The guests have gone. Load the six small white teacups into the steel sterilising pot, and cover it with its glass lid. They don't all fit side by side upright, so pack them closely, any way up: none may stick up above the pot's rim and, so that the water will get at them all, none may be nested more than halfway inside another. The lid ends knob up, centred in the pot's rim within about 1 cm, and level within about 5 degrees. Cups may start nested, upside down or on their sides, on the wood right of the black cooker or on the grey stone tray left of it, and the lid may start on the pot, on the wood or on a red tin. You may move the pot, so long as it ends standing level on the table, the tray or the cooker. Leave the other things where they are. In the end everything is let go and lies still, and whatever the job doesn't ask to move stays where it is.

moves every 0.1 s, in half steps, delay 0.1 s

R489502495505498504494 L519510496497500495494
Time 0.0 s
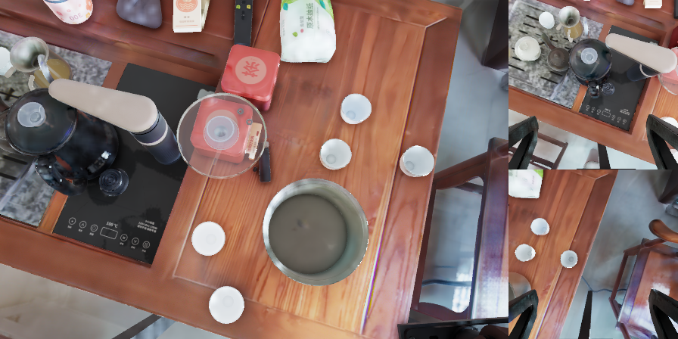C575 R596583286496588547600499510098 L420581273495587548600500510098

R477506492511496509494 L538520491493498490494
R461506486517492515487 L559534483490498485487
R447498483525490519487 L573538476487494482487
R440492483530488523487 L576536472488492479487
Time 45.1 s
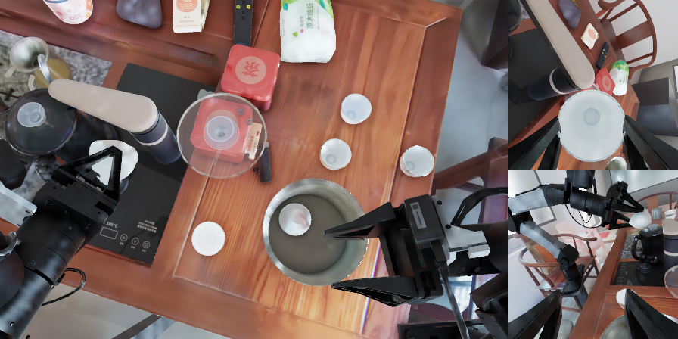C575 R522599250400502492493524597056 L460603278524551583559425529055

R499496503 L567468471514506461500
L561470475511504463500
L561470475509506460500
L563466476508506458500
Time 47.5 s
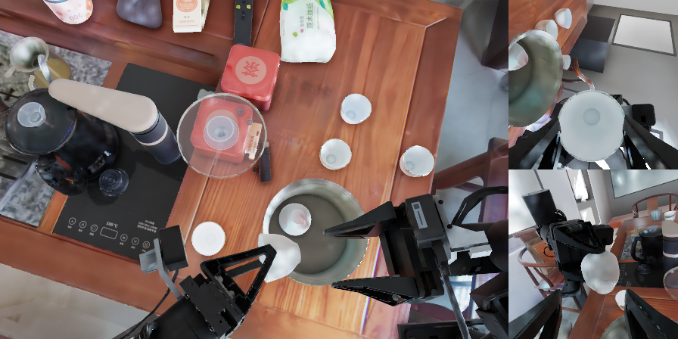C575 R522598250400501492493523597056 L509604250576524561507405529055

L503470508503494486500
L503470508504494488500
L503470508504496488500
L503472508504496488500
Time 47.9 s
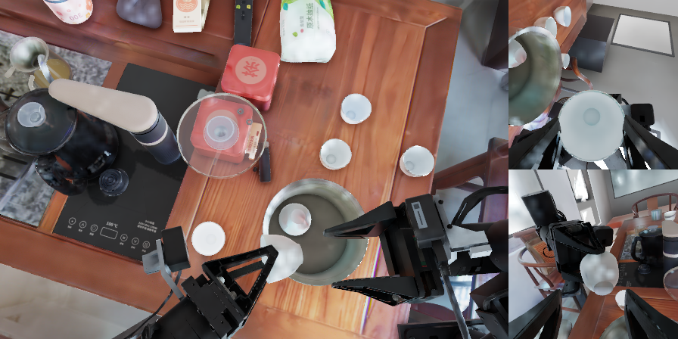C575 R522598250400501492493523597056 L509604250576523561505405530055

L502474506503496491500
L501480504503496493500
L501486504
L501490502
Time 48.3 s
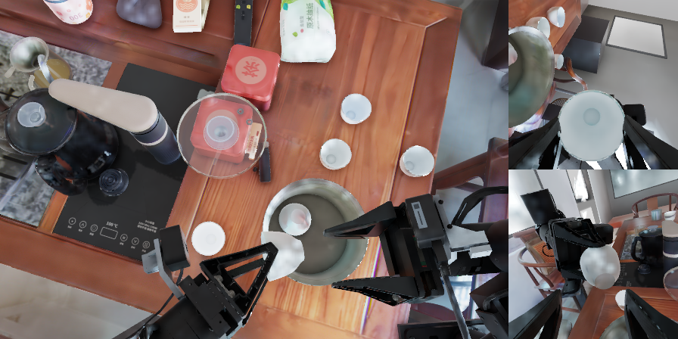C575 R522598250400501492493523597056 L509601251575520563501404529055

L503492501
L502492499
L502494499
L502494499
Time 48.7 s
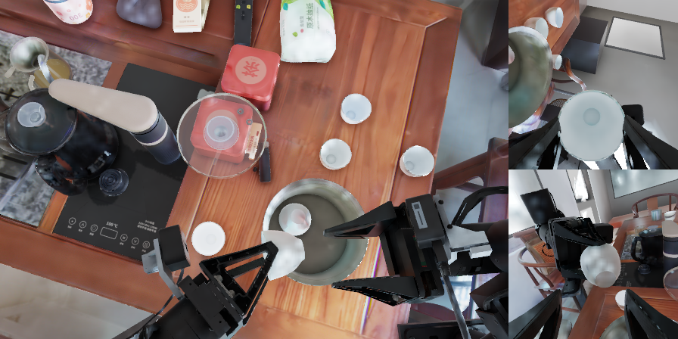C575 R522598250400501492493523597056 L509601251575519563500404528055

hold
hold
hold
hold
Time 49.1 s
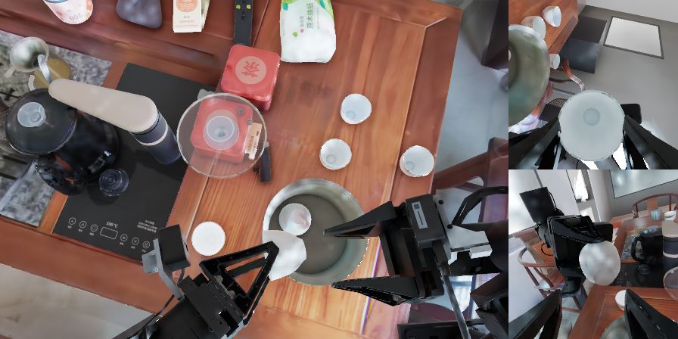C575 R522598250400501492493523597056 L510600251575518563500404528055

hold
R488506508498494501516
R476510514498488501516
R463510516499488503509
R458504510501488504500
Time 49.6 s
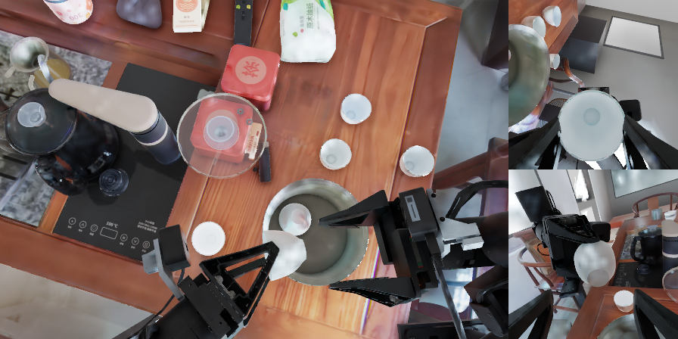C575 R520600253400502491492525597071 L510600251575518563500404528055

R469490494506490505500
R469484494507494507500
R471488496506498505500
R469496497
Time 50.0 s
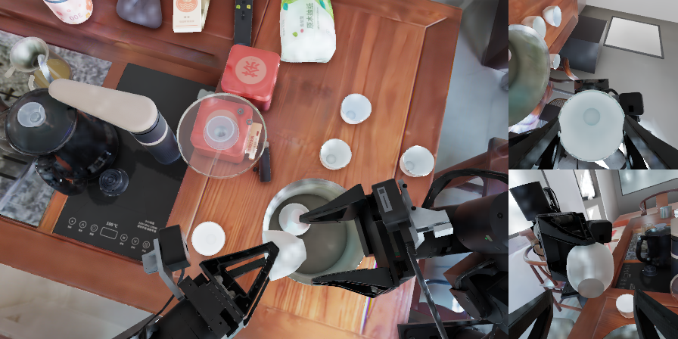C575 R515600253401501486486524596071 L510600251575518563500404528055

R474498501
R478496503
R478498503
R477500502
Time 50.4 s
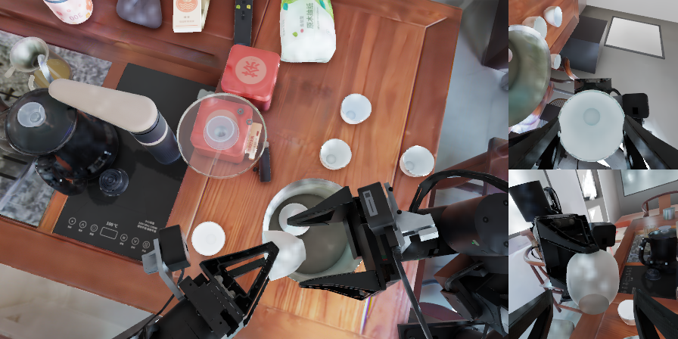C575 R512600252401501485485523596071 L510600251575519563500404528055

R474500501
R480500502
R485500503
R491500504
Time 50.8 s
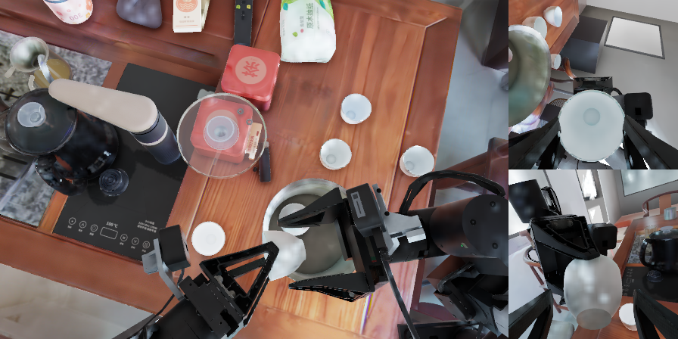C575 R509600252401501485486523596071 L510600251575519563500404528055

R492500503
R493500500
R493500500
R496500501
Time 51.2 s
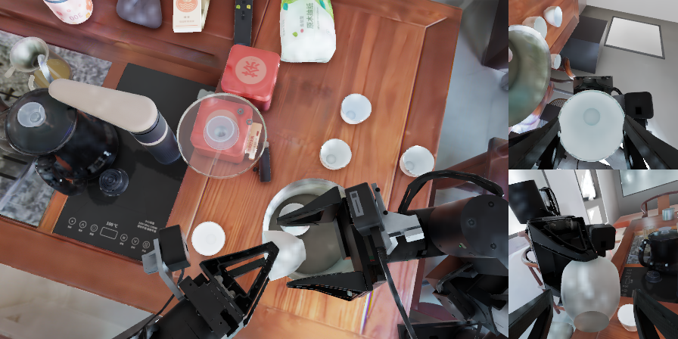C575 R509600252401501486486523596071 L510600251575519563500404528055

hold
hold
hold
hold
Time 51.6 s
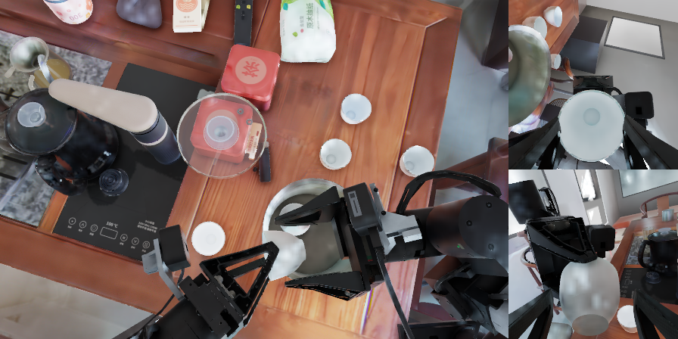C575 R508600252401500486486523596071 L510600251575519563500404528055

hold
R499502498499500498494
R499502498499500498494
R500500500499500498487
R500502500499500498487
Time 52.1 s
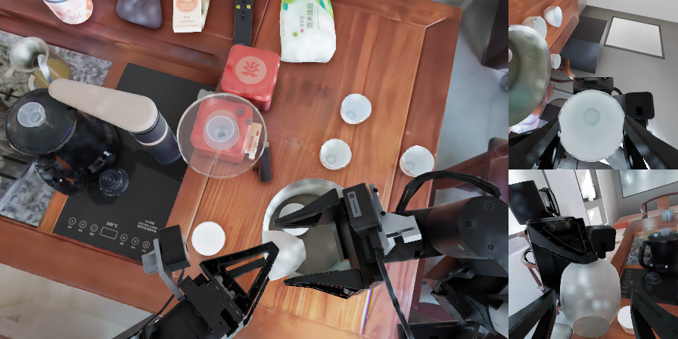C575 R508600252401500486486523596064 L510600251575519563500404528055

R500502500499500498487
R500502500500500500487
R500502500500500500487
R501502502500500500487
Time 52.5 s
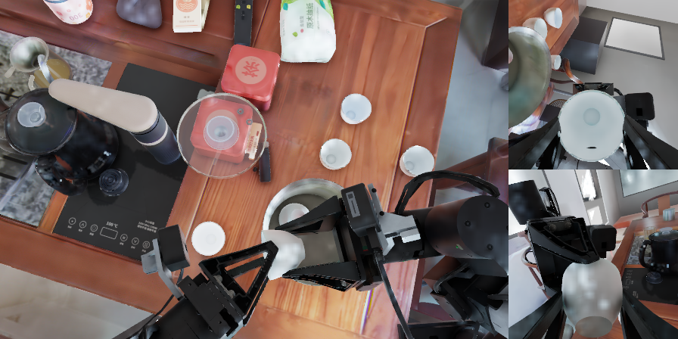C575 R508600252401500486486523596049 L509600251575519564500404528055

R501502502500500500494
R514502503500500500494 L493498493500502500517
R525502505500500500494 L483496485500502500517
R528504502503506493504 L473496475499502503512
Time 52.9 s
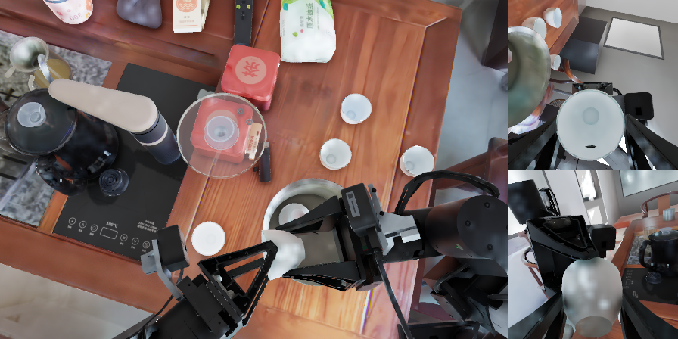C575 R508600253401500486487523596048 L509599251575518564499404528065

R528506495506510488500 L467506469497502509500
R526514489513514476500 L462532477492500527500
R525530497518518466500 L456550489488498542500
R522544504518518456500 L458570502483496556500
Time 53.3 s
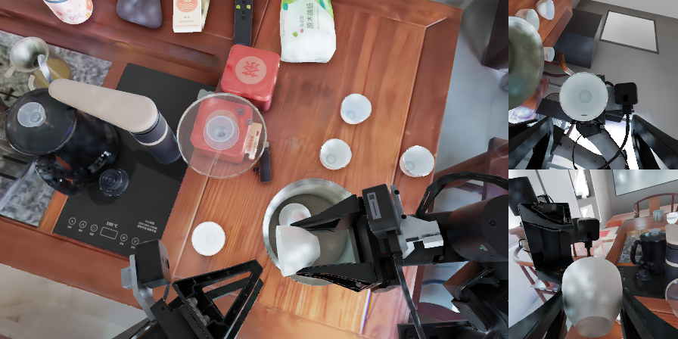C575 R512598253400505492493519598048 L505594245578516561499404527071

R519548506521516449500 L457584508480496562500
R518554502521508446500 L457600515476496568500
R519556499522502444500 L459606514473496567500
R521556495522496444500 L460604513471498567500
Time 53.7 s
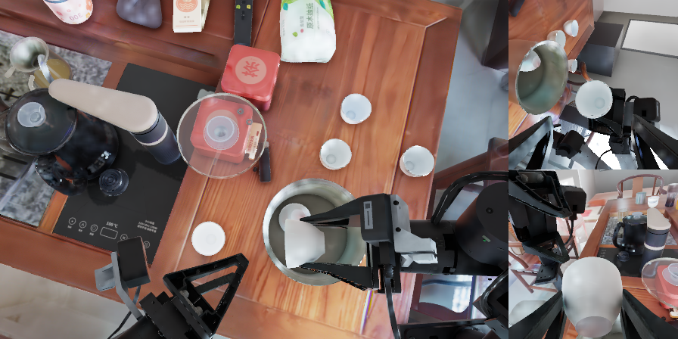C575 R514602255404526503505508600048 L500599247570537561518408534071

R520550494522492444500 L462600512468498563500
R520550491520486445500 L462594512466498560500
R520550491519482446500 L461592510465498558500
R522546490518476449500 L460588508464500557500
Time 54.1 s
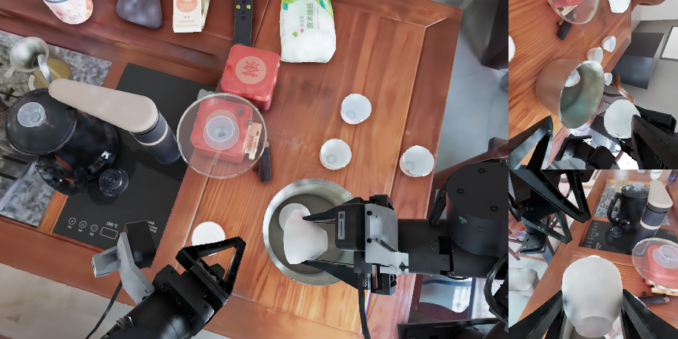C575 R516607256413550505503496600048 L496610251556562556540421547071

R521542488518472449500 L459586507462500553500
R520536486517468451500 L457582505460500552500
R520534486516466453500 L458582502456498550500
R521534485513464455500 L457582501455498548500
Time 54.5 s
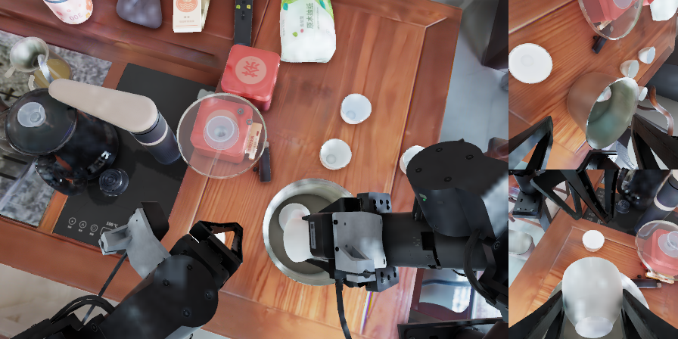C575 R517612256428569501490488599048 L494619254538581544555441559071

R521532485511462456500 L456582499453498547500
R522530482509460457500 L456582496450498544500
R522528482508458458500 L457580494449498542500
R521526481506458459500 L458576488450500540500
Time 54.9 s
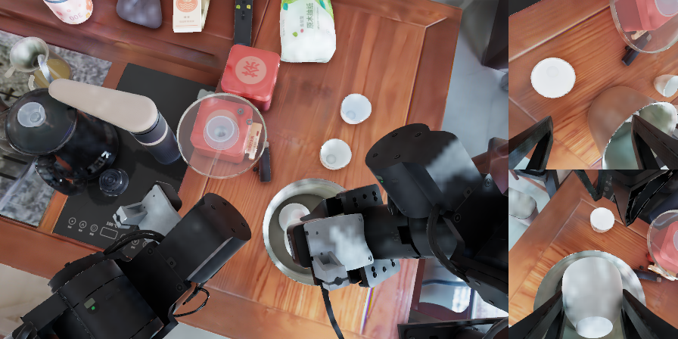C575 R519616256444583496471485594048 L491629258522594528562465570071

R521524481504460463500 L457566484452500536500
R521520481501466470500 L461554478458500531500
R521520481500466471500 L460546474463500528500
R519518482497466471500 L462542470467500526500
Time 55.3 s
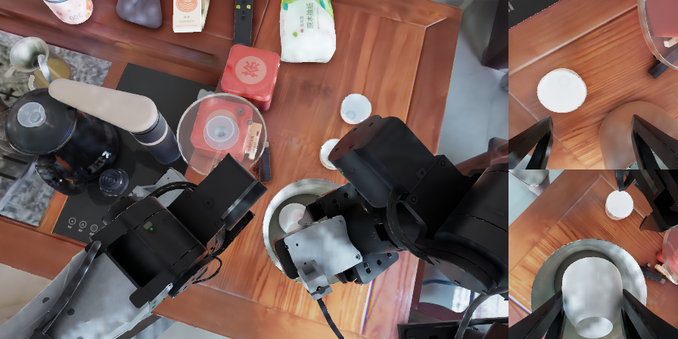C575 R520618256460591491453487587048 L490636260511599512565484574071

R516516481496468473500 L462538470470500523500
R518518480495464472500 L463530472475500520500
R520518479496460469500 L465524473480500516500
R520520479493454466500 L466518475481498515500
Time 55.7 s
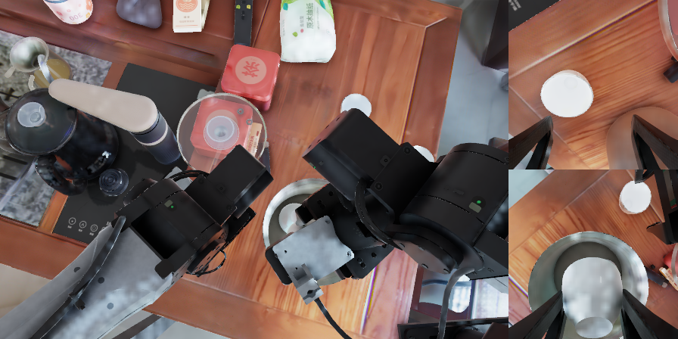C575 R521620256472595489439492579048 L490639260506600504566492575071

R521522478492454467500 L466518475483498514500
R524518479491460470500 L467520477484498516500
R526512477490472478500 L466520475484498516500
R523504477490482485500 L470518477486498515500
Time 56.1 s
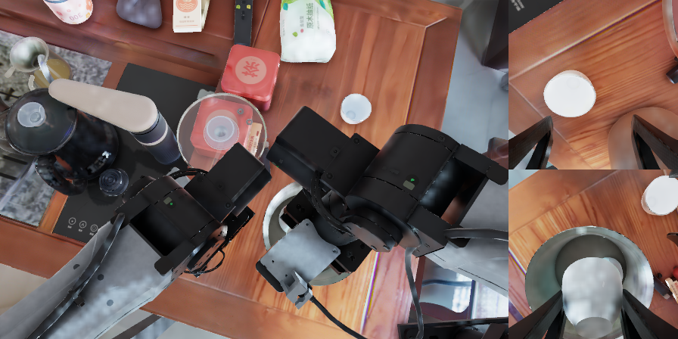C575 R521623256487598485425500566048 L489639259505600502566495575071

R521502478490490490500 L477512482490498510500
R517502479492492491500 L484508487493500507500
R514504481492494491500 L489506491
R514504481490496492500 L494506495
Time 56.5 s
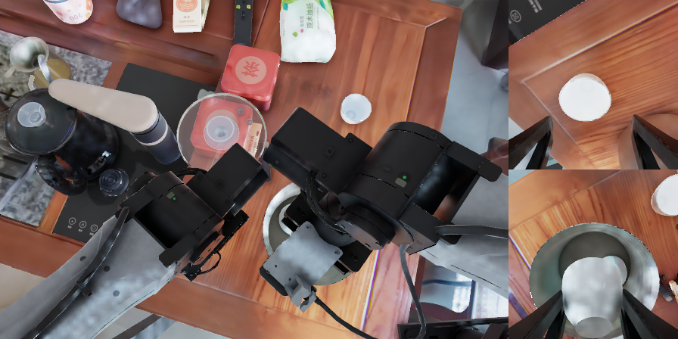C575 R523623256490598484422502563048 L486640257501600498566501575071

R510504483491496494500 L496506498
R506502488493498497500 L497504499
R502500492
R498500494
